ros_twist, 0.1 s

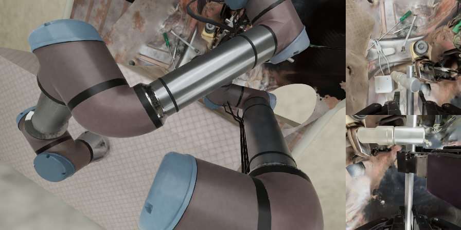R 700 -116 394, 60 -26 -76, 75 -15 64, 13. L 710 -28 413, -27 12 -96, 96 -2 -27, 31. Camera 471 -31 1105, -27 11 -96, 43 -88 -22

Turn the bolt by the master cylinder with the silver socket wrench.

right_twist: {linear: {x: 0.000, y: 0.000, z: 0.000}, angular: {x: 0.00, y: 0.00, z: 0.00}}
right_gripper: {position: 0.000}
left_twist: {linear: {x: -0.002, y: 0.001, z: -0.009}, angular: {x: 0.00, y: 0.00, z: 0.00}}
left_gripper: {position: 0.031}
